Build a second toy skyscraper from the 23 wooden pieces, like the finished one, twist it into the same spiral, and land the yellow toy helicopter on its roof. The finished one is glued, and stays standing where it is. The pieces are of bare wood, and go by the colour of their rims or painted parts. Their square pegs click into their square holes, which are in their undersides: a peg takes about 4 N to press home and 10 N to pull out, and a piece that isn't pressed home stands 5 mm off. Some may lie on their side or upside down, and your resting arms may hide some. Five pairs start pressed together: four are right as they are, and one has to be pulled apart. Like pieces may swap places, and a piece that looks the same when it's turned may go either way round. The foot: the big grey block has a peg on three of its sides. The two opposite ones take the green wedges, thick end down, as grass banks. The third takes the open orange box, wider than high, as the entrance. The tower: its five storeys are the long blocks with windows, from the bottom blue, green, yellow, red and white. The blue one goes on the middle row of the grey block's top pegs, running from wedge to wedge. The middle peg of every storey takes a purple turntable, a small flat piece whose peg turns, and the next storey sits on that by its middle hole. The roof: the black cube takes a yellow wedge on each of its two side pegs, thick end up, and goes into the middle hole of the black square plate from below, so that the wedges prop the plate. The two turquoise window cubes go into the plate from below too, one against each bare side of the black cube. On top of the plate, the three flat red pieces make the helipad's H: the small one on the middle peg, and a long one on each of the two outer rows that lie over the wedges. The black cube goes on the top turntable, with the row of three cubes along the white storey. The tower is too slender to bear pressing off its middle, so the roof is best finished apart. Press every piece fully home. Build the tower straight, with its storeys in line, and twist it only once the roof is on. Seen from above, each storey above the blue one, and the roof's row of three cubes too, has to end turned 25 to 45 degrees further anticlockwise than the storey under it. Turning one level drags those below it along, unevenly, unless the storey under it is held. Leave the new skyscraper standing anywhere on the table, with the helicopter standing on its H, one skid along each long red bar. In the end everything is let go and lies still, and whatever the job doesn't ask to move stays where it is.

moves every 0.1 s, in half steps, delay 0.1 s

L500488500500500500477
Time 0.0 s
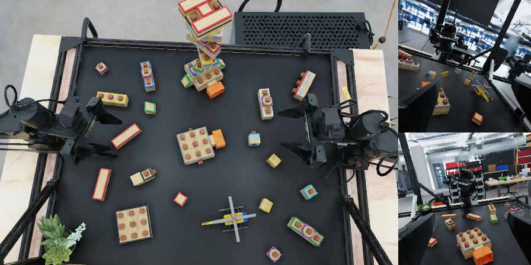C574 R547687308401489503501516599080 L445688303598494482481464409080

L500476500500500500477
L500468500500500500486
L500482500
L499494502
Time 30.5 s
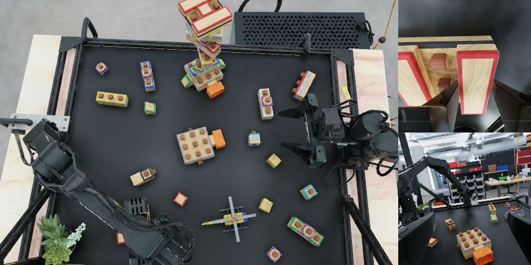C574 R547687308401489503501516599080 L451736241467594494519500402035

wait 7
L504488501
L506476502
L512470503
L512470503
L510470501
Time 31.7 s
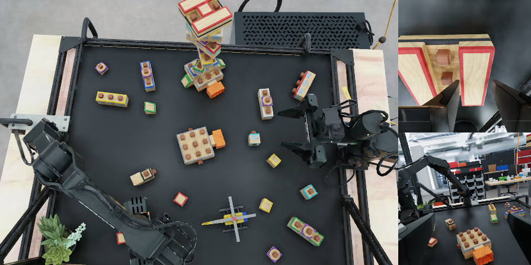C574 R547687308401489503501516599080 L452732241467594494519500402035

L508472502
L510472503
L506482502
L502494499
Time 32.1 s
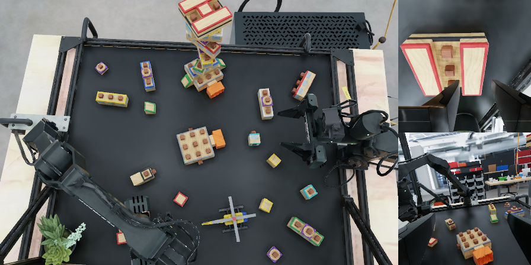C574 R547687308401489503501516599080 L454726242467594494519500402035

hold
hold
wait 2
L504500501499502498500
L511504507497506495500
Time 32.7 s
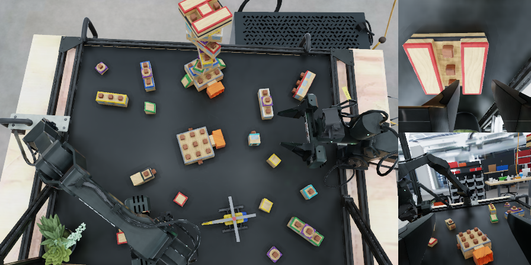C574 R547687308401489503501516599080 L454726242467594494519501402035

L521508514492514490500
L533512523489522485500
L544514528489530479500
L549518535490534477500
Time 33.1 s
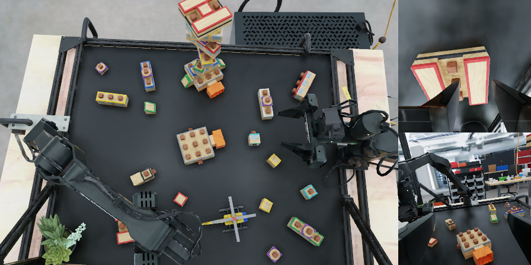C574 R547687308401489503501516599080 L459728245474596492508494401035

L553518541491536473500
L557516544491538471500
L558514548496540468500
L553512549498538468500
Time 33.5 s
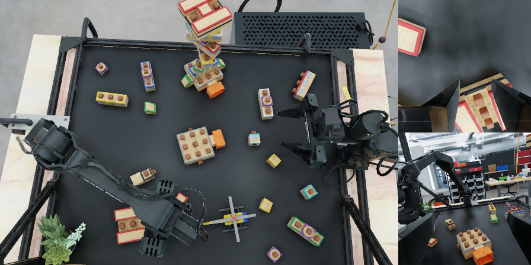C574 R547687308401489503501516599080 L470731253490599489480487403035

L550510548499536471500
L544510546503534474500
L538508545506530477500
L530504537506524479500
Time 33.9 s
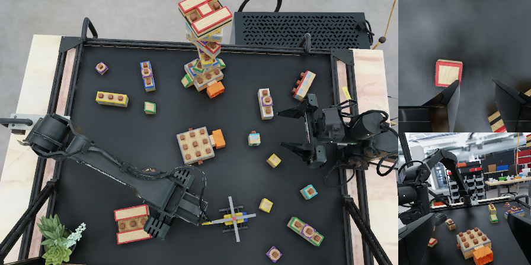C574 R547687308401489503501516599080 L480733262507599489455493411035

L522502526504518485500
L512502518502510492500
L504502507
hold
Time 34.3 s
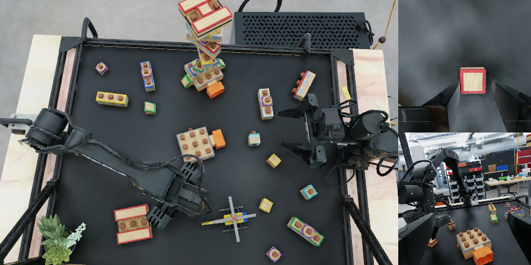C574 R547687308401489503501516599080 L484734267514598490445500416035

hold
hold
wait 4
L500504500502500499522
L502508501502500499522
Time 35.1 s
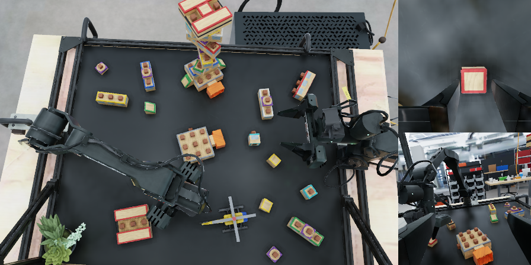C574 R547687308401489503501516599080 L483734267514598490445500417039

L502506501500502500514
L501508498
L501510498
L500512500
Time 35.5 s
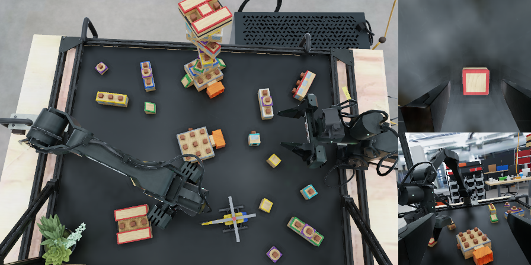C574 R547687308401489503501516599080 L484735267515598491445500417056

L502510501
L501510498
L500512500
L500510500
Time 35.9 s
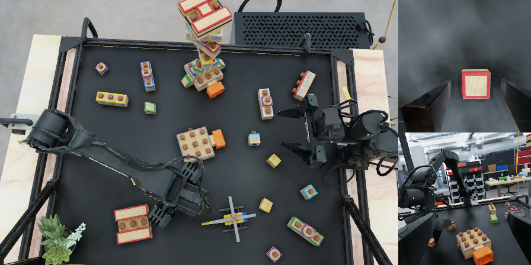C574 R547687308401489503501516599080 L484737267515598491445500417056

L500510500
L500510500
L501508498
L502504499
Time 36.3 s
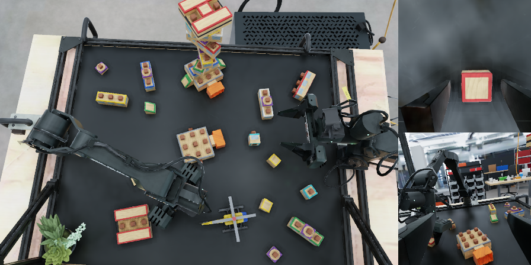C574 R547687308401489503501516599080 L484739267515598491445500417056

hold
hold
hold
hold
L500500500500500500460
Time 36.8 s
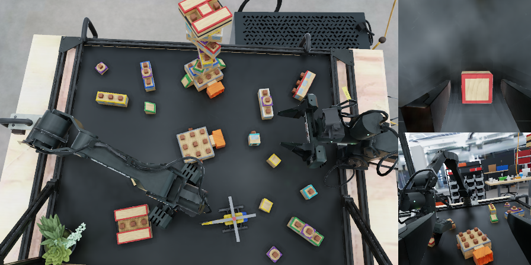C574 R547687308401489503501516599080 L484740267515599491445500417056

L500500500500498500460
L500500500500500500460
L498500499500500500470
L500500500500500500470
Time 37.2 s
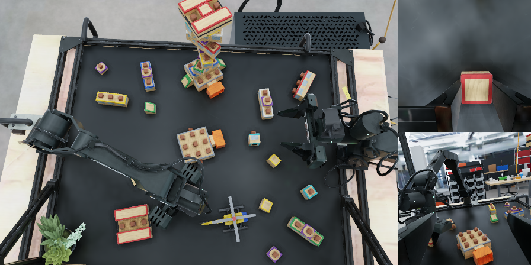C574 R547687308401489503501516599080 L484740267515599491445500417031

L499500502500500500470
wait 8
L500488500
L498478499
L502468499
L500468500
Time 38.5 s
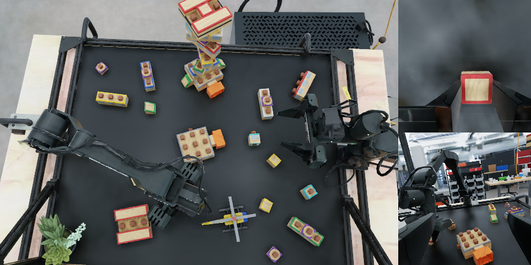C574 R547687308401489503501516599080 L484737267514599491445500417030

L502468501
L500482500
L500482500
L500476500
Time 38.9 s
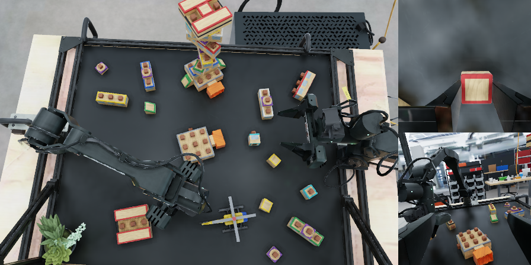C574 R547687308401489503501516599080 L484732267515599491445500417030

L500468500
L502468501
L500470500
L500480500
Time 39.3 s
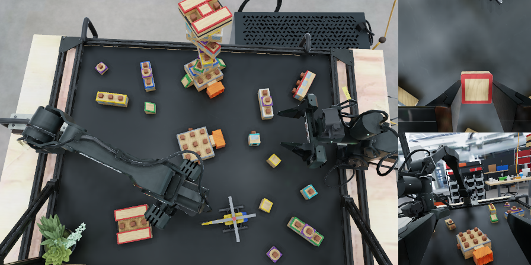C574 R547687308401489503501516599080 L484726267515599491445500417030

L501492498
hold
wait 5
L487500488500510500490
L450504460502536501490
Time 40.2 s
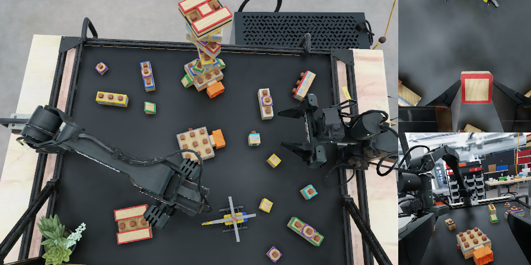C574 R547687308401489503501516599080 L483725267515598491444500417031

L404512432502566501490
L370516421502588501490
L361518431502592501490
L377516449500580500490
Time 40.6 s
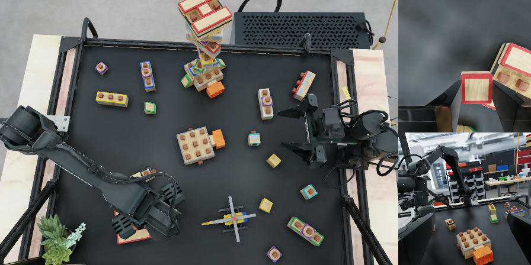C574 R547687308401489503501516599080 L464726254508599486412500452031

L416512472498552499490
L463506490500522500490
L492500498
hold
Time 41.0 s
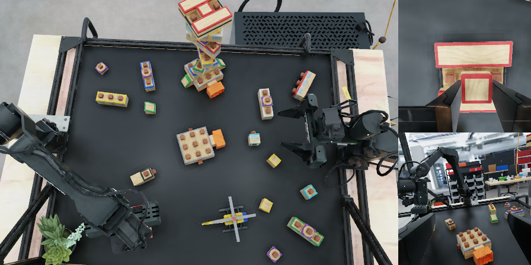C574 R547687308401489503501516599080 L449728249503598483402500481031

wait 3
L500506500
L502512501
L500514500
L500512500
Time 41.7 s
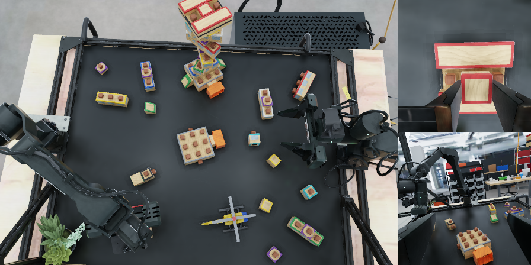C574 R547687308401489503501516599080 L449729249503599483402500481031

L499512502
L502506501
L500508500
L502508501
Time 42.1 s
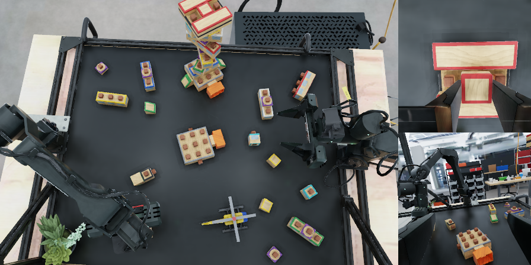C574 R547687308401489503501516599080 L450731249503599483402500481031

L499512502
L499508502
L499504502
L500504500
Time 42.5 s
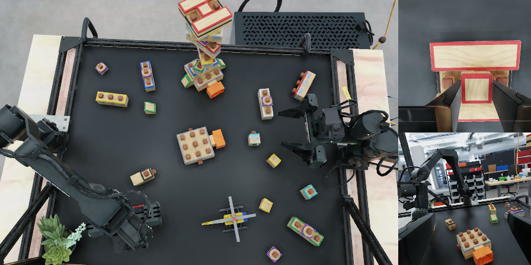C574 R547687308401489503501516599080 L449733249503599483402500481031

L500506500
L502506501
L500506500
L498508501
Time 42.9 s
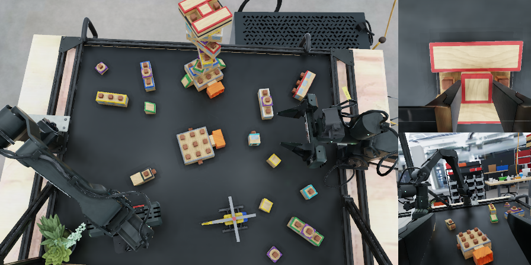C574 R547687308401489503501516599080 L449733249503599483402500481031

L499510502
L500508500
L501504498
hold
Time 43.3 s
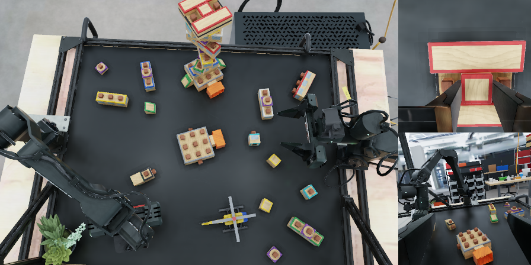C574 R547687308401489503501516599080 L450734249503599483402500481031

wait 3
L502506501
L500510500
L499508502
L499508502
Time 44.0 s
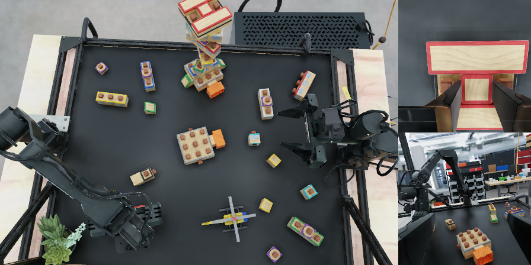C574 R547687308401489503501516599080 L450736249503599483402500481031

L499508502
L499506502
L499506502
L498502499
L498496501
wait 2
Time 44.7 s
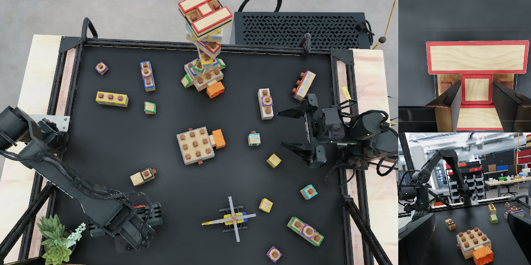C574 R547687308401489503501516599080 L450736249503598483402500481031

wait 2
L500502500500498500514
L500500500500498500506
L500500500500500500505
hold
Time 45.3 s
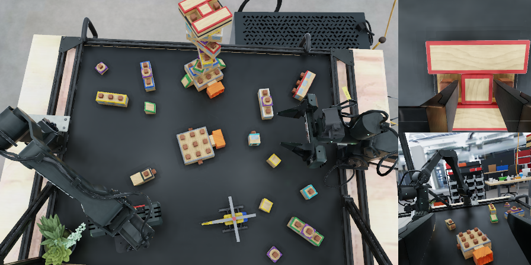C574 R547687308401489503501516599080 L450736249503599483402500480037

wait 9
L500488500
L498476499
L502468501
L500468500
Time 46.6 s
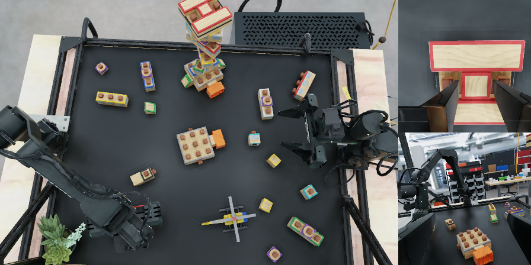C574 R547687308401489503501516599080 L450733249503599483402500480037

L500468500
L501470498
L500470500
L499470502
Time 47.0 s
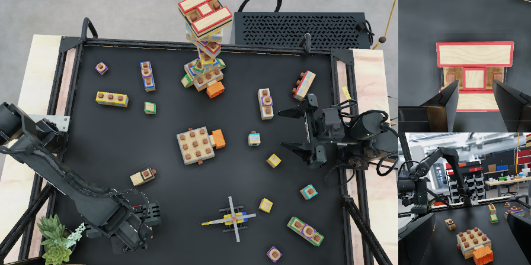C574 R547687308401489503501516599080 L450727249503599483402500480037

L500468500
L500468500
L500470500
L500470500
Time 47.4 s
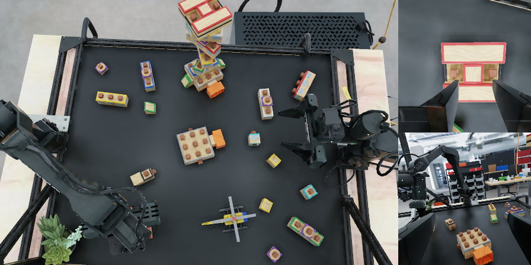C574 R547687308401489503501516599080 L450721249503599483402500480037

L500480500
L500494500
hold
hold
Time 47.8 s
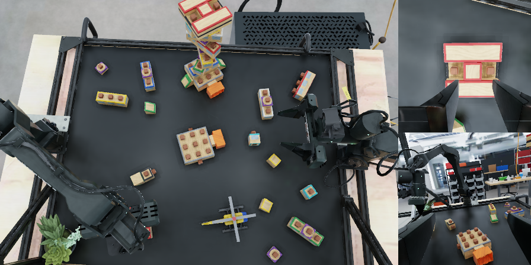C574 R547687308401489503501516599080 L450718249503599483402500480037

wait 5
L500500508
L508498533502500499500
L516498566
L517496600504498499500
L514496628505496497500
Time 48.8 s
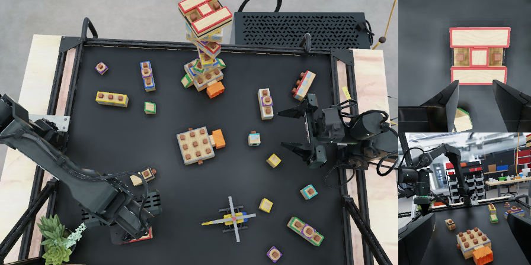C574 R547687308401489503501516599080 L452718258504599484402501480037

L502498645507498498500
L487500654506498500500
L470504653506498500500
L454508645506498500500
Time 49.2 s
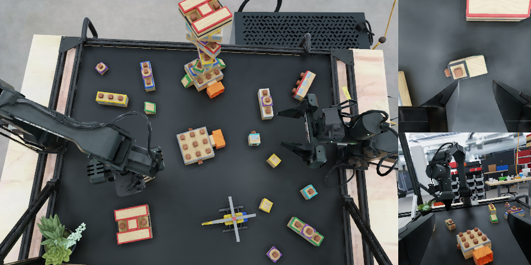C574 R547687308401489503501516599080 L451717287505599488403502478037

L437514630506498502500
L430516612
L426516592503498503500
L429516573
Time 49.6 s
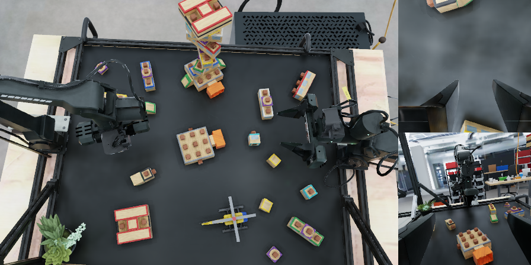C574 R547687308401489503501516599080 L439719312504599491403502476037

L441514553502498501500
L454512535
L473506518
L490502508
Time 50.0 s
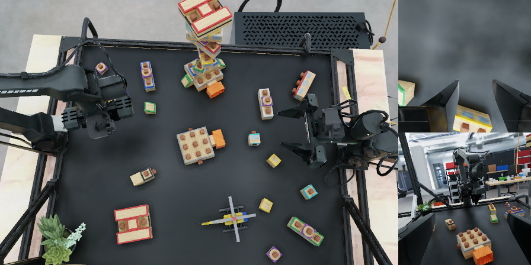C574 R547687308401489503501516599080 L428722322504600491403501475037

hold
hold
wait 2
L505498503
L522492518
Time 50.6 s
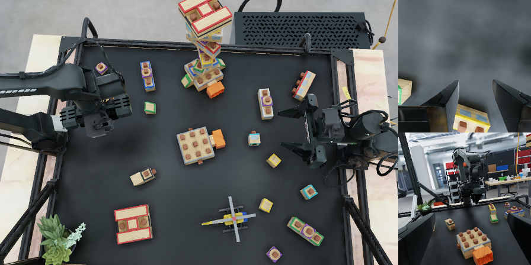C574 R547687308401489503501516599080 L427722322504600491403501475037

L543482540
L560478563502500501500
L570482582
L573488602502502501500
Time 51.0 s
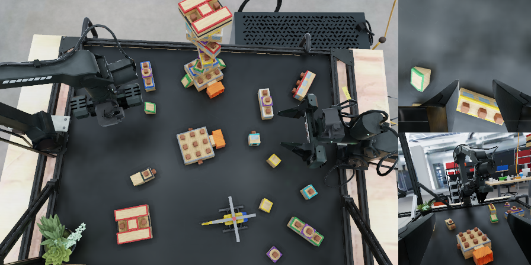C574 R547687308401489503501516599080 L436719331503600491403501475037

L570500613
L560510619499502502500
L549516614
L535520602
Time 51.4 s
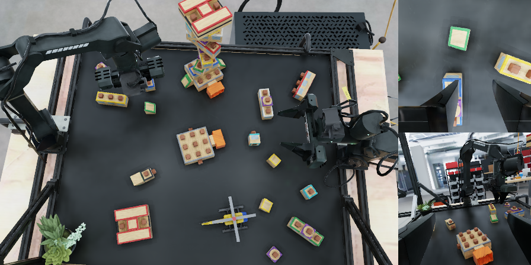C574 R547687308401489503501516599080 L449720354503600491403501476037

L523520580
L512514551500502500500
L505506522
L501502504
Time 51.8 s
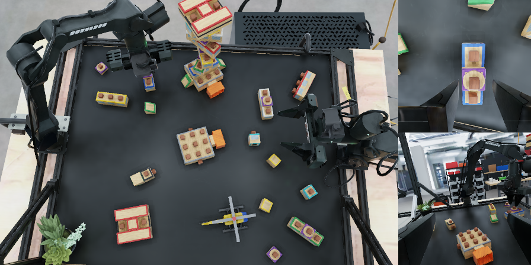C574 R547687308401489503501516599080 L453724367502600491403500477037

hold
hold
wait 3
L499510502500500500520
L499520502500500500520
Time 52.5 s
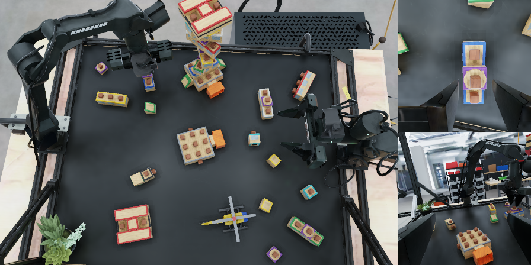C574 R547687308401489503501516599080 L453724367502600491402500478040

L498526501500500500513
L498516499
L498512501
L501514502
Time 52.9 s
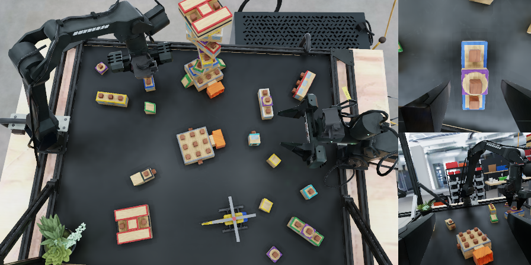C574 R547687308401489503501516599080 L453728368502600491403500478056

L500518500
L501518498
L500516500
L500512500
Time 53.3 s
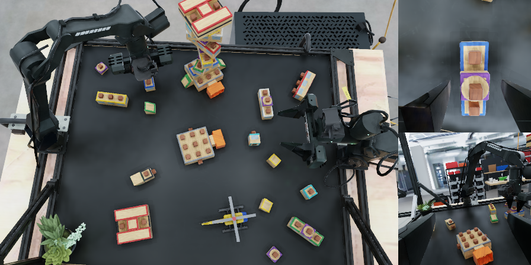C574 R547687308401489503501516599080 L453731368502600491403500478056

L500512500
L500512500
L500514500
L500512500
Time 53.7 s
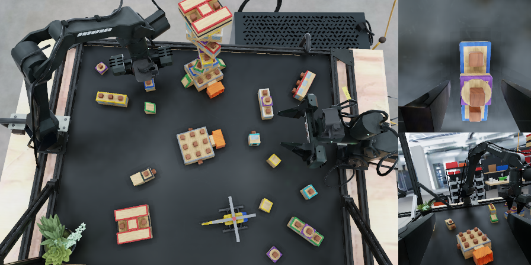C574 R547687308401489503501516599080 L453733368502600491403500478056

L500512500
L500510500
L499512498
L499512498
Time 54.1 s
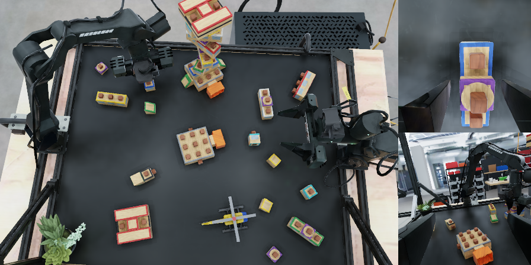C574 R547687308401489503501516599080 L453735368502600491403500478056

L500512500
L500512500
L500508500
hold
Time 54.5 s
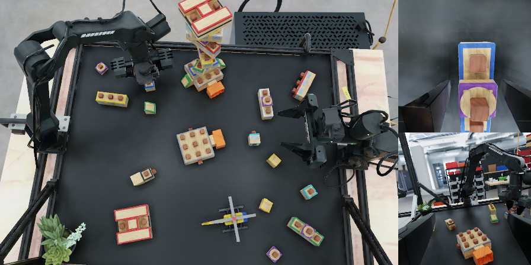C574 R547687308401489503501516599080 L453737368502600491403500478056

hold
hold
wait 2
L499500502500500500460
L500500500499500502460
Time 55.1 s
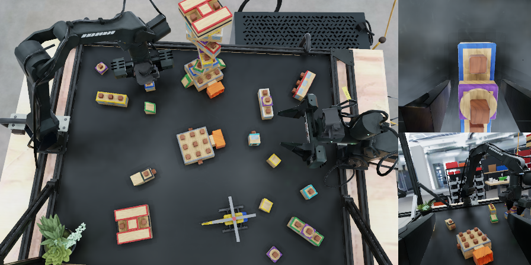C574 R547687308401489503501516599080 L453737368502600491403500478051

L502500499500500500460
L501500498500500500469
L498500499500500500469
L498500499500500500469
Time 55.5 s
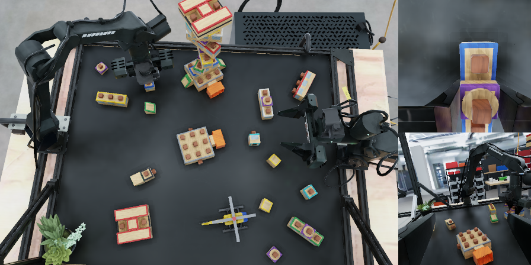C574 R547687308401489503501516599080 L453737368502600491403500478031

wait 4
L500488500
L501476498
L503468503
L500468500
